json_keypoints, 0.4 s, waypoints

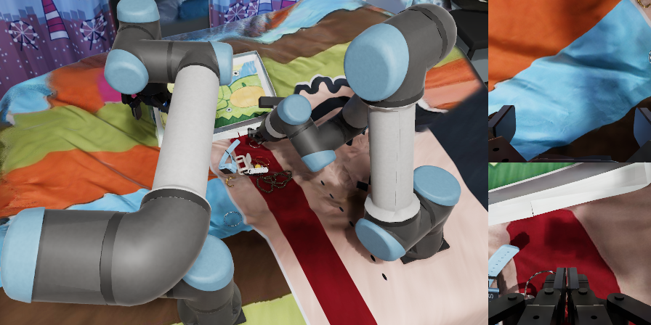R 419 -20 67, 52 8 -85, -19 -96 -20, 2. L 334 284 325, 1 1 -100, -64 -77 -2, 85. Camera -489 377 1104, 61 -23 -76, -35 -94 0
{"right": {"points": [357.0, -29.3, 169.4, 421.2, -9.8, 69.3, 417.1, -30.6, 65.0]}, "left": {"points": [333.4, 282.9, 445.1, 300.8, 244.2, 324.3, 368.1, 324.7, 326.0]}}

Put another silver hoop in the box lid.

{"right": {"points": [454.9, 36.8, 212.5, 522.1, 21.7, 113.8, 509.7, 6.5, 109.7]}, "left": {"points": [333.4, 282.9, 445.1, 300.8, 244.2, 324.3, 368.1, 324.7, 325.9]}}
